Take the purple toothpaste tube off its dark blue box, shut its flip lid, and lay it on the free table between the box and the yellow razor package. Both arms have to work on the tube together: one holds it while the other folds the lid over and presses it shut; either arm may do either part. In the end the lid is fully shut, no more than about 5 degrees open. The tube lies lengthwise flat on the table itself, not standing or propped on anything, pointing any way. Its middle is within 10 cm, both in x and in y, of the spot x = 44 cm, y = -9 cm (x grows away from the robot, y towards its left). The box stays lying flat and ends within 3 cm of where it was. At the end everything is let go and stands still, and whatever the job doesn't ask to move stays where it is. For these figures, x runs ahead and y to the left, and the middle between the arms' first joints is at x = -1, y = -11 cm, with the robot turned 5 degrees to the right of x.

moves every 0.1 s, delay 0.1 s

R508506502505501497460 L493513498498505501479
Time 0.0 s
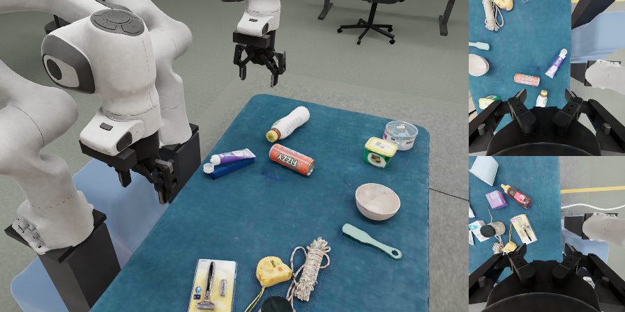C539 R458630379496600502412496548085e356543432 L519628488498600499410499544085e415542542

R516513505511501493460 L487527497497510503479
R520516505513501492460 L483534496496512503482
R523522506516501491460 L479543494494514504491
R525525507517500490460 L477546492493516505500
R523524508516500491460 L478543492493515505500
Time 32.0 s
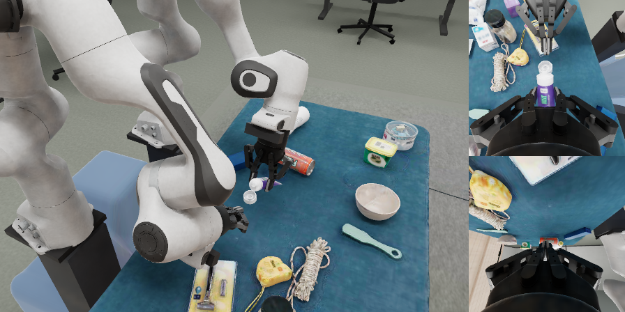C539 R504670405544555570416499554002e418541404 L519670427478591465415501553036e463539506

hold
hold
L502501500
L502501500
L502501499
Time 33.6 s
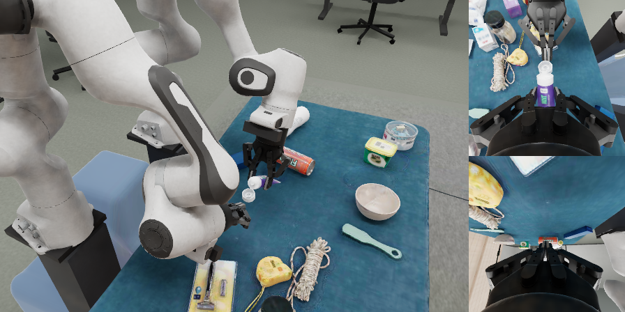C539 R506673411544554572415499553002e421542405 L518670427479591465415501553036e462538507

R507490497 L501501499
R506483491
R505478491
R503476493
R504474498
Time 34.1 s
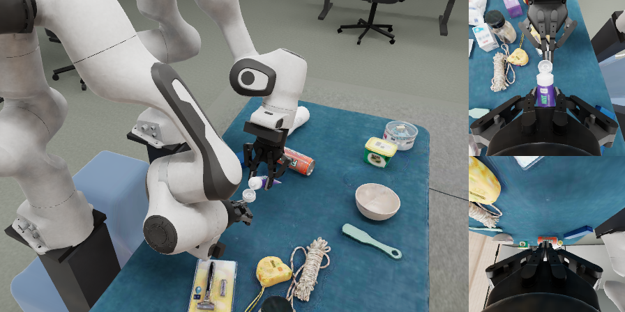C539 R507671411544554572415499553002e420542406 L519670427479591465415501553036e462539507

R506473504 L498501500
R507472510 L498501500
R507472514 L498501500
R506479515
R505485515 L498499499
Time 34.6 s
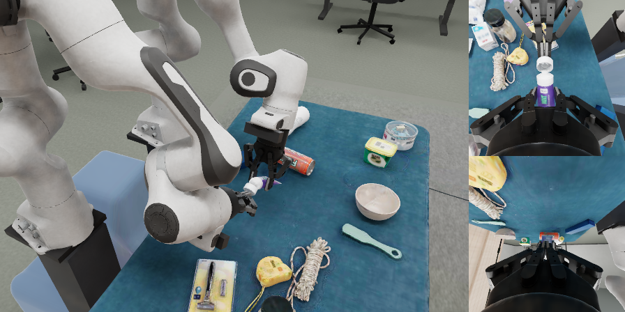C539 R510663412545553571415500553002e415540407 L519670427479591465415501553036e462539506

R503491513 L498498499
R502494511 L499498499
R503494510
R502495509 L500498500
R502496509 L499498500
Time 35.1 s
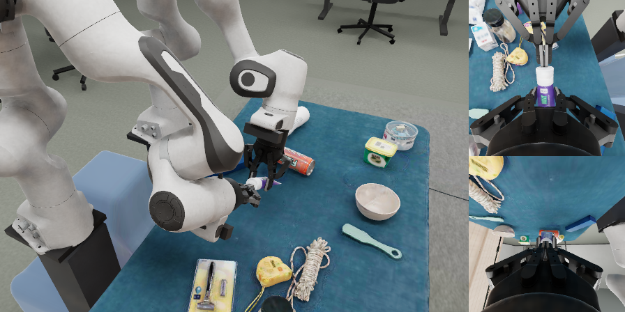C539 R511661415545554571415500553002e413539408 L519670427479591465415501553036e462539506

R502496509 L499498500
R502496509 L499498499
R502496509 L499498499
R502496508 L499498499
R501496508 L499498499
R501496508 L498498499
R500496508 L498498498
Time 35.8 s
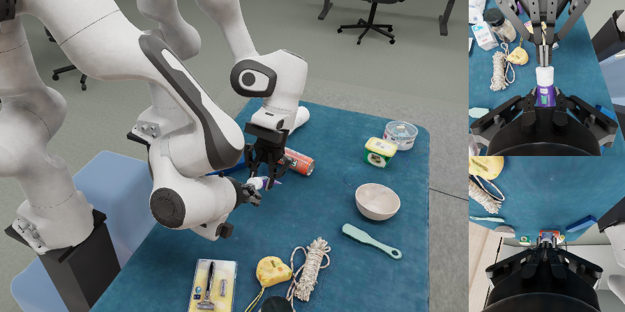C539 R512661415545555571416500554002e412539408 L519670427479591465415501553036e463539506

R500496507 L497498498
R499498506 L497498498
R499499506 L497498498
R499500505 L497498498
R499500505 L497498498
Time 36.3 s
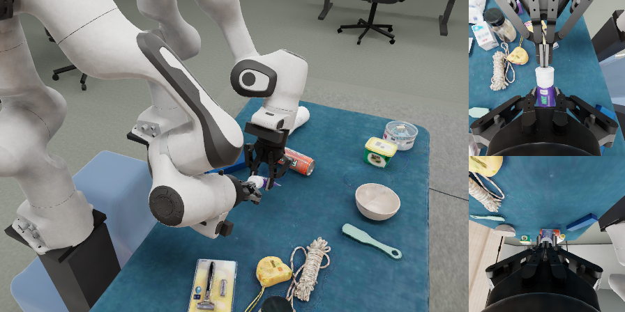C539 R512660416546554571416500554002e411538408 L519671428479591465415501553036e462539506

R499501504 L497498498
R499501504 L498498498
R499501504 L498498498
R499501504 L498498497
R499501504 L498498497
R499501504 L498498497
R499501504 L498498497
R499501504 L498497497
R499501504 L498498497
R499501504 L498498497
R494495496 L498497497
R489489488 L498498497
R483482477 L498508498504500497490
R477475467 L499519499509500494490
R475474461 L503527502512499492490
R473472454 L507536505515498489490
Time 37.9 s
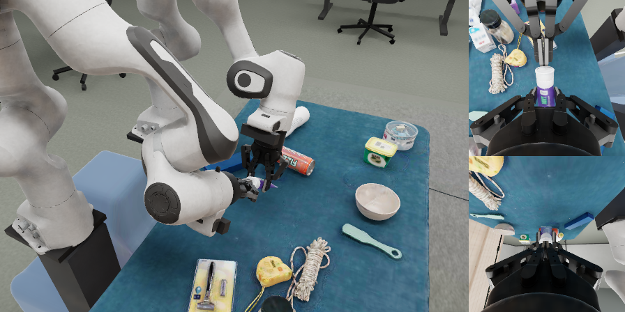C539 R509655414545554571415500553002e407537408 L517671426480592468416501555036e462539505

R471473452 L509543508517497488490
R472476455 L510543509517497488490
R473478458 L510547509518497487490
R475481463 L512547509519497486490
R480486470 L513540509515497488490
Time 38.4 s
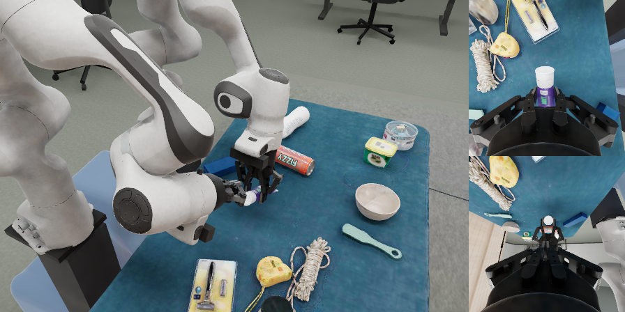C539 R502646402546553571416500554002e397535407 L515682426492599486417501555036e463542497

R484493477 L515537507513497489490
R488498483 L517533506512497489490
R490501486 L518530506511497490490
R490503486 L517527505510498490490
R490503486 L517524504509498491490
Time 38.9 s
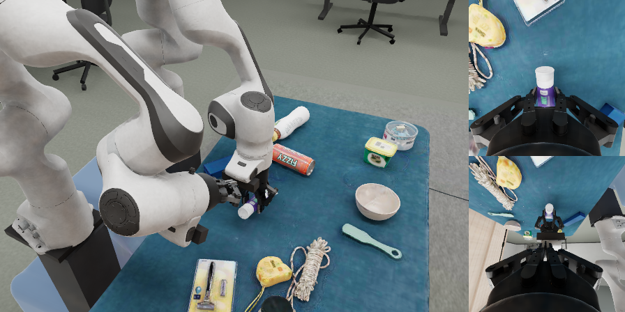C539 R500642398546553571416501554002e393535407 L515692427502600502416501555036e462546488

R492502487 L516519505506498493490
R495501490 L516518505504498495490
R498500495 L516517506503498496490
R501500499 L517517507502498496490
R502500500 L516518506502499496490
